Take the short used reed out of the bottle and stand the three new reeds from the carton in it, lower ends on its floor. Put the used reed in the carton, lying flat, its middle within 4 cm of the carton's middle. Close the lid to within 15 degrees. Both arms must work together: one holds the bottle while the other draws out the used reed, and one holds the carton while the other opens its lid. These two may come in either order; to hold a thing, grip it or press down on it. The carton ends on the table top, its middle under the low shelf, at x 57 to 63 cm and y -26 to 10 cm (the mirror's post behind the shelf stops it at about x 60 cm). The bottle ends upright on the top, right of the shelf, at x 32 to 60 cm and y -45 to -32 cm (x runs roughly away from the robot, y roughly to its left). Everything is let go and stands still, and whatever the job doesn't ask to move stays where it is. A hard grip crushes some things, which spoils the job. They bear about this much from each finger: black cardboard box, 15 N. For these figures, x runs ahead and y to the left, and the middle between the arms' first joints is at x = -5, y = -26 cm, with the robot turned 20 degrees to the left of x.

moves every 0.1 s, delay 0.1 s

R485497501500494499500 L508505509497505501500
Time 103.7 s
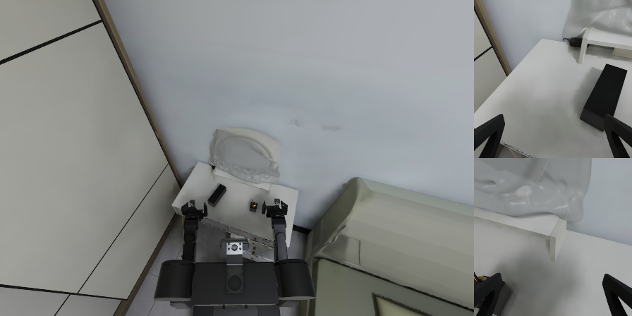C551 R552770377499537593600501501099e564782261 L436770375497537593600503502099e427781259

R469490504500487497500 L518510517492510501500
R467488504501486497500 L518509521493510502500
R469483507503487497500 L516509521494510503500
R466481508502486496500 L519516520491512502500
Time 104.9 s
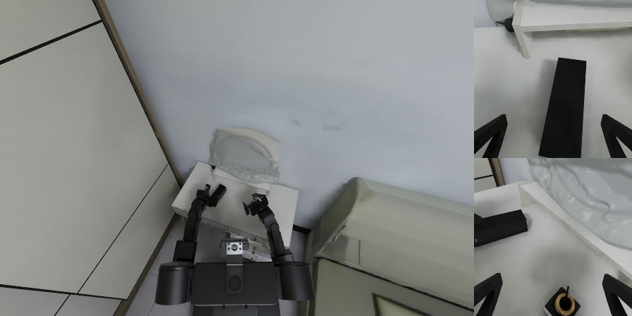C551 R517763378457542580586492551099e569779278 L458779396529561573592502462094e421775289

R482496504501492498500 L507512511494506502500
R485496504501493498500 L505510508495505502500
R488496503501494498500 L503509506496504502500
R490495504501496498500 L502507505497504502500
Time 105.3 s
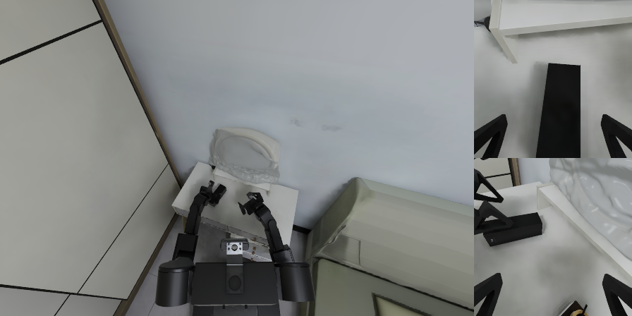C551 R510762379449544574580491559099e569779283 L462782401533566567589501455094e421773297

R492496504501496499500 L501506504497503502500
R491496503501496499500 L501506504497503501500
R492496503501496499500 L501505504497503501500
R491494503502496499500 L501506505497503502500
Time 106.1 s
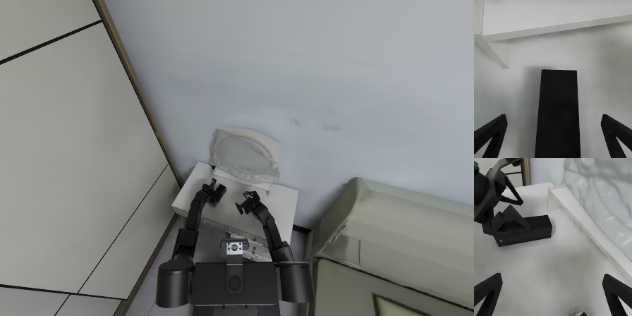C551 R505762379445545570575490565099e568778287 L464783403536569563587500450094e421770302

R498496503 L498503499
R498496503 L498503499
R499496502 L498502500
R500498501 L498501500
hold
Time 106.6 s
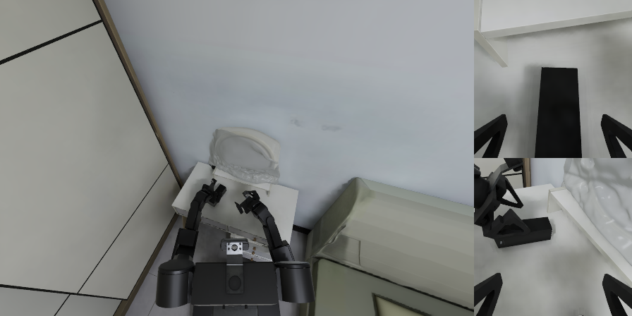C551 R504761380445545571575489565099e568777288 L464784403536569562586500450094e421770302

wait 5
L505510505
L510520511
L513528512498501501495
L516528511497501500495
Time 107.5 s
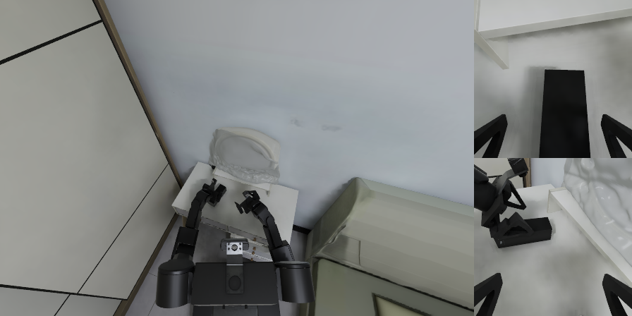C551 R504761380445545571575489565099e569777288 L464788406535569563586501450093e421769304

L516520506498501499495
L514513501499501498495
L509506499500501499495
L508504498499501499495
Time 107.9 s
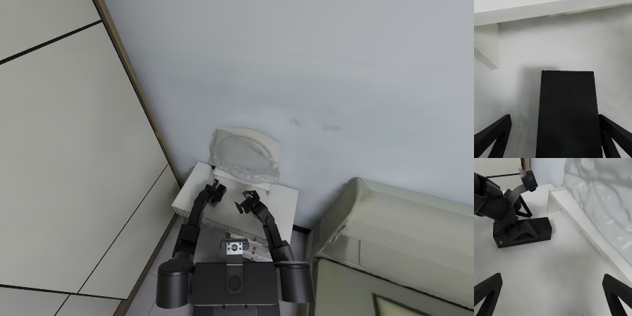C551 R504761380445545571575489565099e569777288 L466795409536570562586501449085e422768306

L509502498499501499495
L508501499500500499495
L508500499500500499495
L509500498500501499495
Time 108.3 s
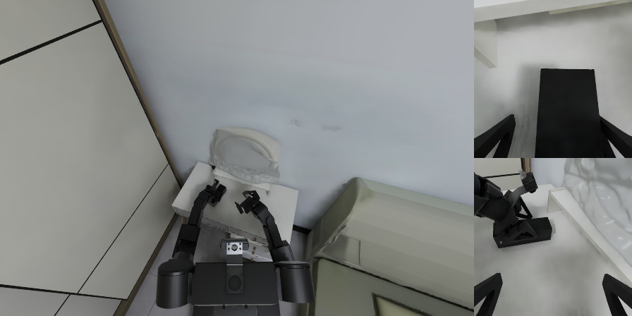C551 R504761380445545571575489565099e569777288 L466795409536570561586501449077e422768306

L508500499500501499495
L504501499500500500495
L502501499500500500495
L502501499500500500495
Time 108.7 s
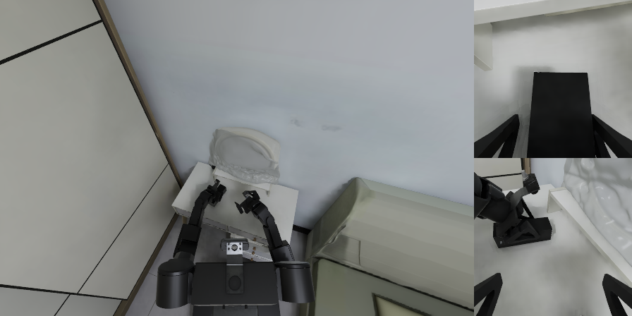C551 R504761380445545571575489565099e569777288 L468795409537570561586500448069e423769307

L502500500500500500495
L501499500500500500495
hold
hold
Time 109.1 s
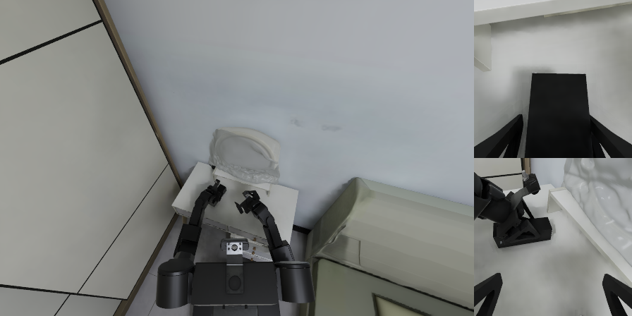C551 R504761380445545571575489565099e569777288 L468795409537570561586500448062e423769307

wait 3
L500500500500500500495
L500500500500500500495
L500500500500500500495
L500500500500500500495
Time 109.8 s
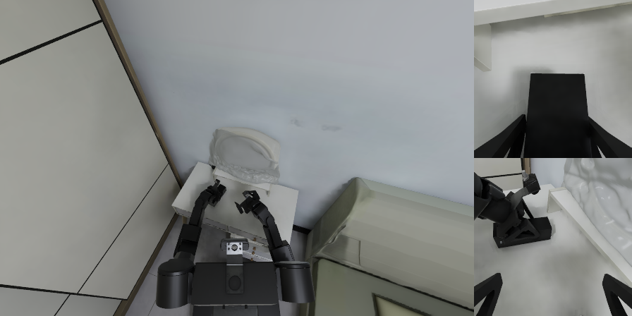C551 R504761380445545571575489565099e569777288 L468795409537570561586500449055e423769307

L500500500500500500495
L500500500500500500495
L500500500500500500495
L500500500500500500495
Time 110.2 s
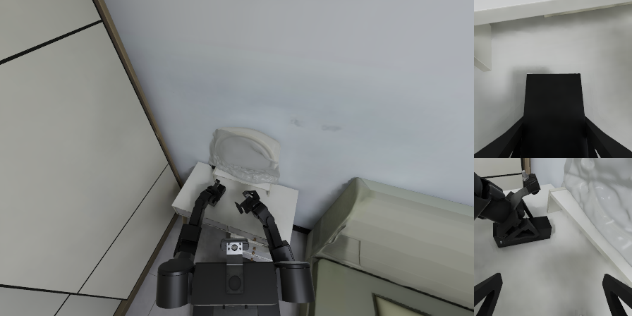C551 R504761380445544571575489565099e569777288 L468795409537570561586500449050e423769307

L500500500500500500495
L498486496500503499508
L496472493501505498500
L492473498503503499500
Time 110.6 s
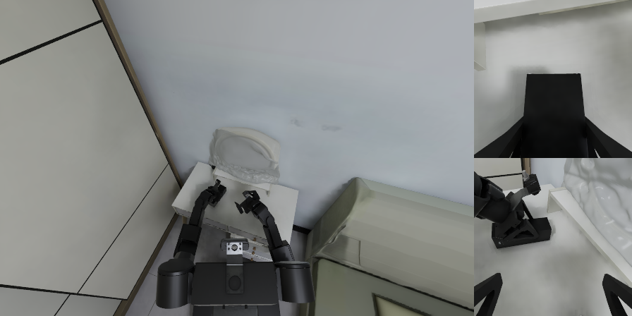C551 R504761380445544571575489565099e569777288 L470793407539571558584498445050e423768307

L484481497504507498500
L480489492503513496500
L472492492504514497500
L472491492504514497500
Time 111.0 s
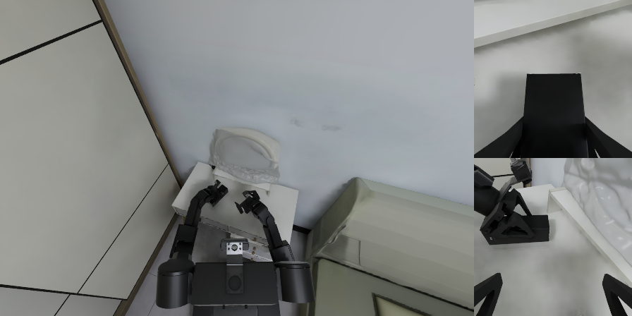C551 R504761380445544571575489565099e569777288 L471787402554565553572496431050e417767306

L474493492503514497500
L476493491503514497500
R485501500499495499500 L477495493502512498500
R470502500499490498500 L480497494501510498500
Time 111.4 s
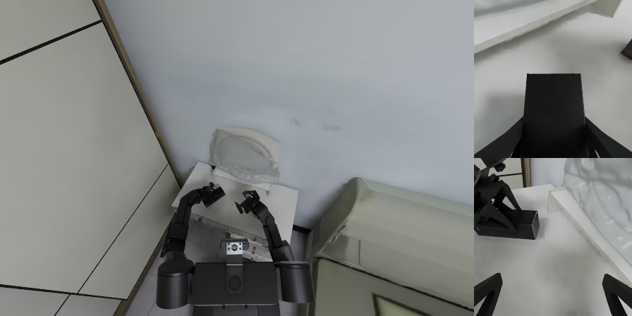C551 R504761380444545570574489566099e568777289 L466783397570558541553497415050e407762306

R460501501499488498500 L483497495501509498500
R471501500499492500500 L485499498500505500500
R469503498498491500500 L484498498500505499500
R465507497498489498500 L486495494502509498500
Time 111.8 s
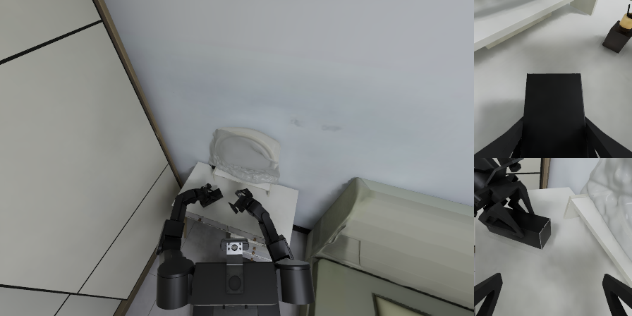C551 R494762380438547563565486575099e567775295 L463782394576556534542496410050e403758308

R457505499498487499500 L482495495502509498500
R471502499498492500500 L482497500501504500500
R476509503499495500500 L483498499500504500500
R472517505499495500500 L485496493501509498500
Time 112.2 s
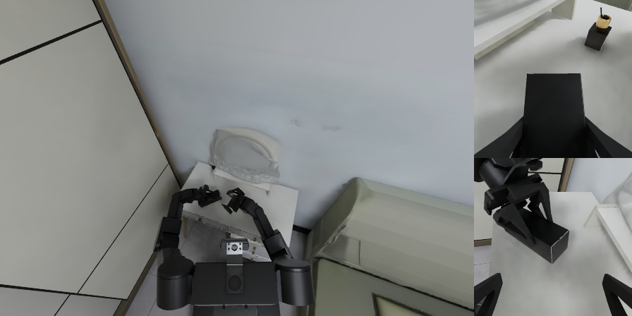C551 R482764380431549553553485584099e562773303 L462780390583550523528497404050e400754311

R466520505498495499500 L482496496501508499500e484478511
R474512503498496500500 L483496501501503500500e482478508
R480510502498497500500 L482499499501504502500
R483510504499498500500 L487499496501505500500
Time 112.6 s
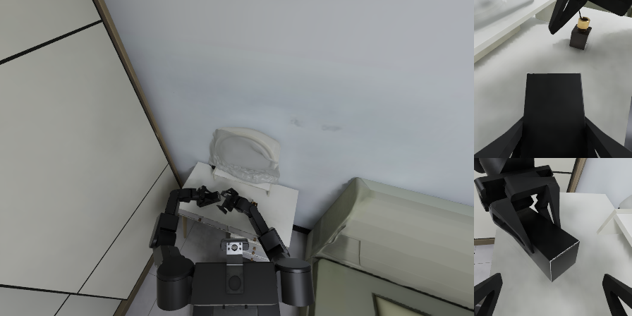C551 R473770381428551548548486587099e558772306 L460779387587547513516499401050e397749314

R480509502499497500500 L490496500500503499500
R481507500 L491494501501503499500e488482507
R485505501500498500500e496495509 L491493503502502499500e486479507
R487504500e499495509 L486498499501502503500
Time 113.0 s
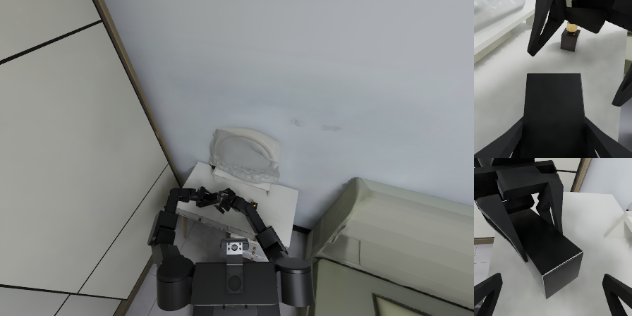C551 R468773383427551546546486588099e556771308 L460778386590543508510499400050e396746316

R490503500 L487498499500501501500
R494505501499499499500 L491498499500501500500
R492506501 L492495501501501500500e488481505
R491504501499498500500 L491496501501501500500e486476507
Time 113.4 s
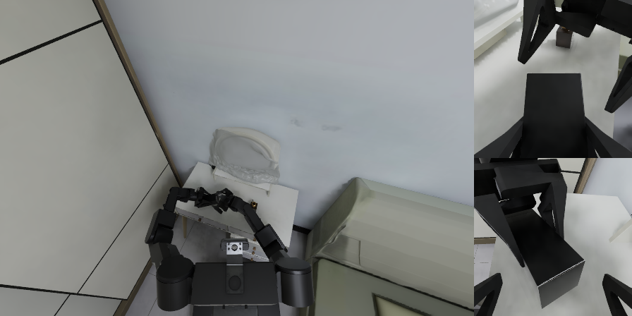C551 R465774383427551545544485589099e555770311 L458779385589545505506500400050e394743317

R493501500 L486499500501501504500
R494500499 L489498502
R494498498 L494496501
R493498498 L495496501
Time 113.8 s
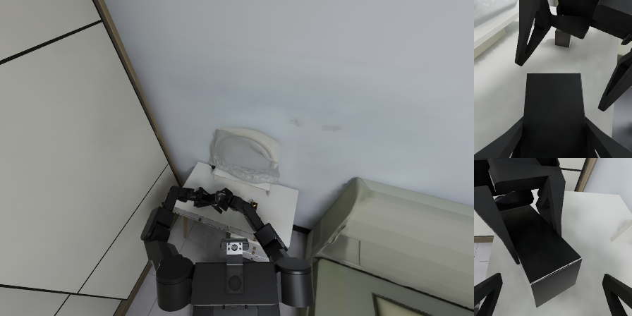C551 R464776384427552544543486589099e555769312 L457779385589545504505500400050e391738319

R494498498 L495496502
R493498497 L496497502
R495498498 L497498501
R497499499
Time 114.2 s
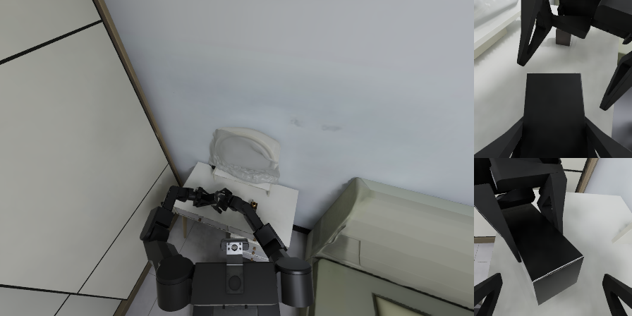C551 R463776384426552544543486589099e555769312 L456778385589545505505500400050e391737319

hold
hold
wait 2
R494501500
R489503500501500501500
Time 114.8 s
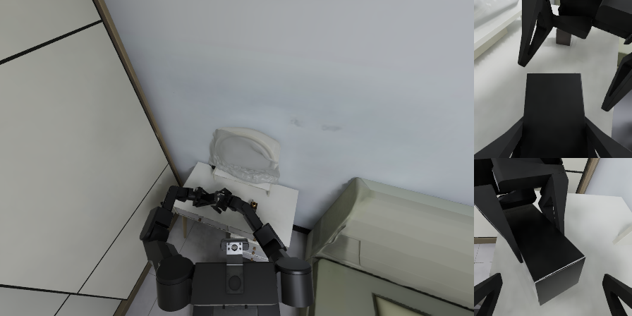C551 R463776384426552543543486589099e554769312 L455778385589546505505501400050e390737319

R485504500
R486504500501499500500
R487504501e498495509
R488504502501499500500e499494510
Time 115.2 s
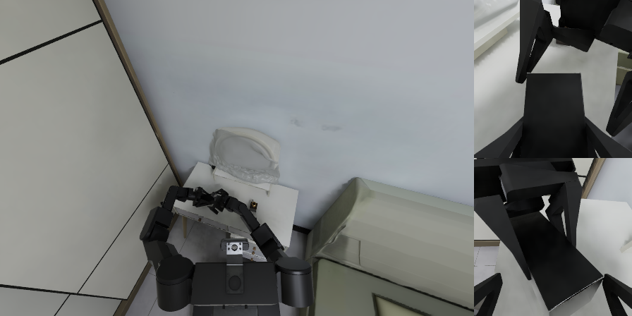C551 R457777383425550544542485589099e551769313 L455778385589546505505501400050e390737319

R494504495
R501504491
R502502486
R501501483
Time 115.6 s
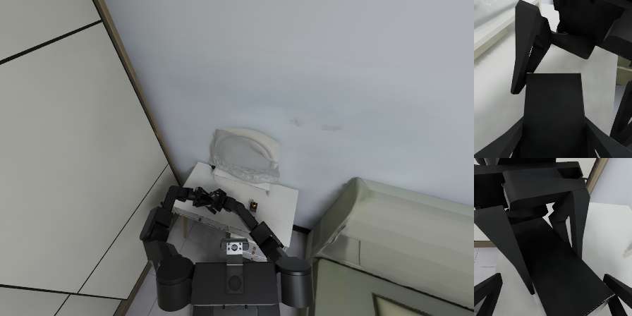C551 R454777383425550543541484590099e550767315 L455778385589546505505501400050e390737319

R503504486
R505505490e511501497
R507504491e514499500
R508505491500496499500
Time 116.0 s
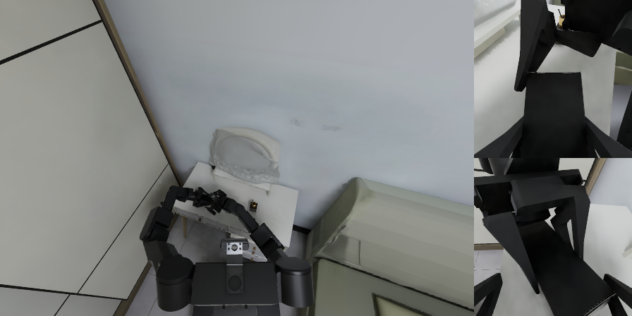C551 R455776381425549545543485589100e552768314 L456779384589546503504500400050e390737319

R510501492499492499500 L499499502
R513501491497489499500 L499498503
R517502494496487498500 L499498504
R518503495496486498500 L498499504
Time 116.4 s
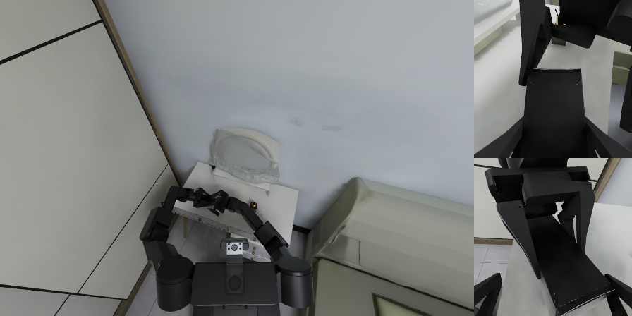C551 R458775379420550534532488594100e558766317 L456778383589546502503500400050e390737319

R520505497497490498500 L498498505
R521508499497493499500 L498499504
R520511499498496499500 L498498504
R521513501 L498498504
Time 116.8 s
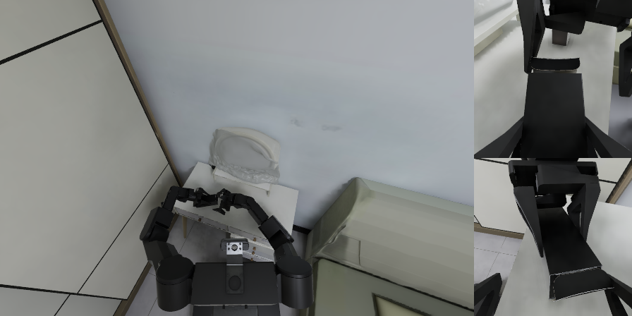C551 R464775378416551521518491598100e564761321 L456779384589546503503500400050e390737319

R518513499 L498499502
R516513499 L499498502
R508509508501508500500 L499499502
R501507517503516500500
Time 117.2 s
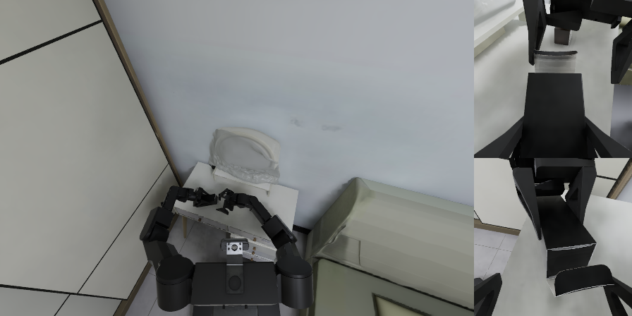C551 R469777380417552522520489597100e567760321 L456778384589546504504500400050e390737319

R497506505501510501500
R498490497503508504500
R510477505507514505500
R512479503508516507500
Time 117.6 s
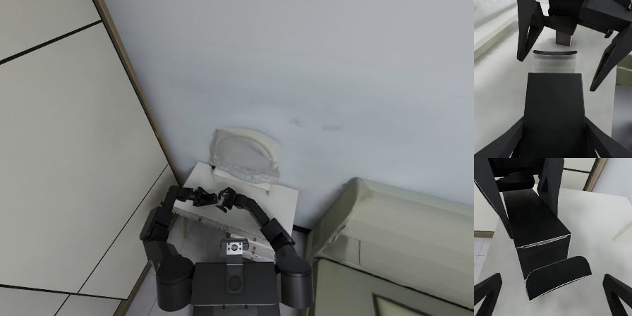C551 R470776386423550540538485591100e565764317 L456778385589545505505501400050e390737319

R509487499508516507500
R502495494504509505500
R497497491500501503500
R500496496
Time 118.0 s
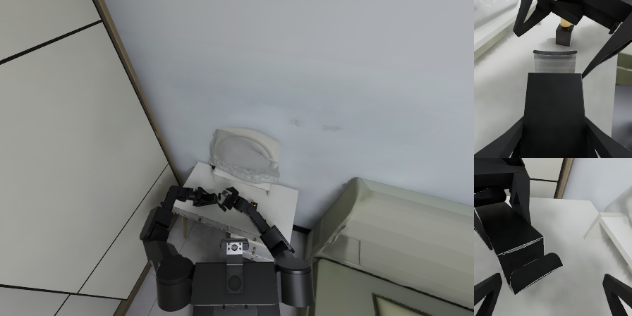C551 R473773388429542557554480582100e564769310 L456778385589545505505501400050e390737319

R502497498
R502497498
R502497498
R502499498
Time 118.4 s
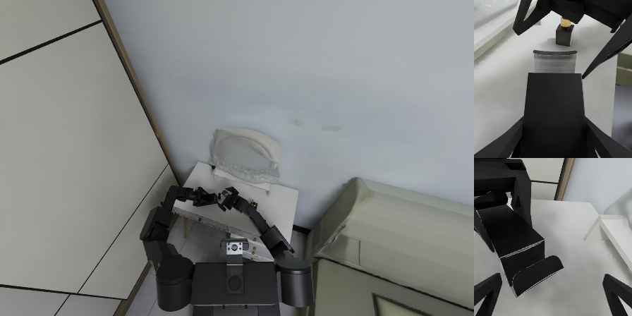C551 R473772388429541557554480582100e564769310 L456778385589545505505501400050e390737319

R501502498
R501503498
R501503498
R501501499
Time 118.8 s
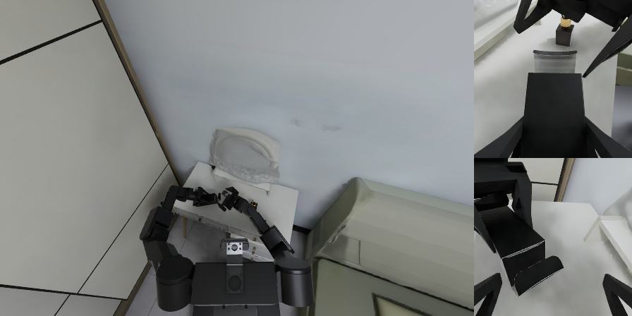C551 R473771387428540557554480582100e564769310 L456778385589545505505501400050e390737319

hold
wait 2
R503500503503504502500
R506500505505507503500
R506504504504509501500
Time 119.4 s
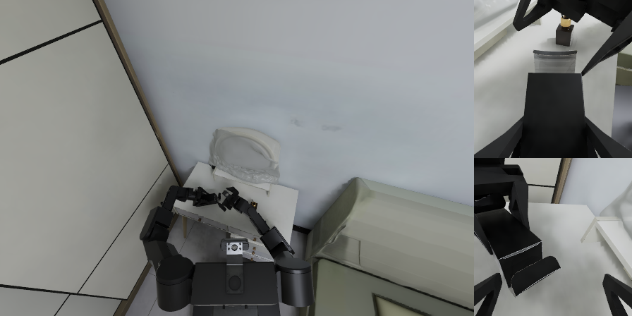C551 R474771388430538561557479579100e564770308 L456778385589545505505501400050e390737319

R502501504503510501500
R499500504502512500500
R500502504501514497500
R501507501497508495500
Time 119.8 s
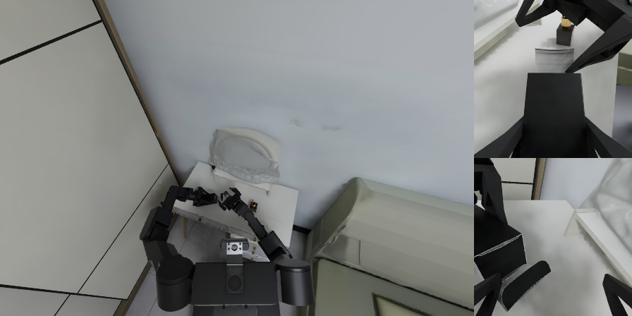C551 R477773391443536574570476567100e561773304 L456778385589545505505501400050e390737319

R501509499494502495500
R504506502495502496500
R503502503497501497500
R503501503497501497500
